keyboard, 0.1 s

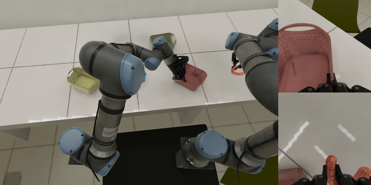R 557 766 604, -9 99 8, 72 12 -68, 18. L 280 867 580, 59 74 -33, -56 7 -83, 3. Camera 940, -1 87 49, 100 1 0

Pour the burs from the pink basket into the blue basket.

R> x18 L> a3 r11 x3
